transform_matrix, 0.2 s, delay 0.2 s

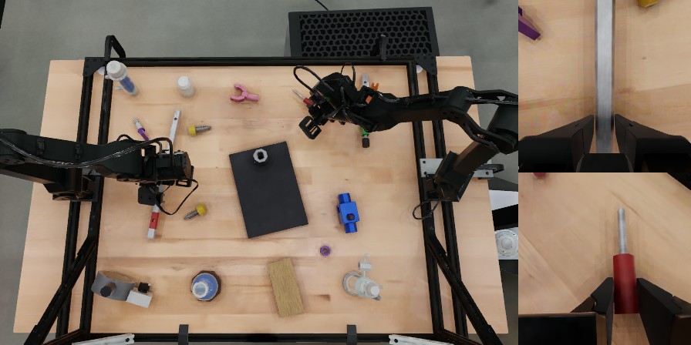R 228 -143 30, 44 45 -78, 75 -66 3, 14. L 41 249 36, 17 -3 -98, -15 -99 0, 18. Camera -160 -3 949, 21 1 -98, 0 -100 -1
right matrix: 0.503 0.747 0.435 0.228 0.598 -0.664 0.449 -0.143 0.624 0.035 -0.780 0.030; gripper: 0.014
left matrix: 0.973 -0.155 0.171 0.041 -0.152 -0.988 -0.027 0.249 0.174 0.000 -0.985 0.036; gripper: 0.018

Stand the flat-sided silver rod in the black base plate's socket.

right matrix: 0.381 0.847 0.372 0.203 0.700 -0.527 0.482 -0.138 0.604 0.076 -0.793 0.034; gripper: 0.000
left matrix: 0.982 -0.094 0.161 0.041 -0.083 -0.994 -0.072 0.234 0.167 0.057 -0.984 0.058; gripper: 0.000
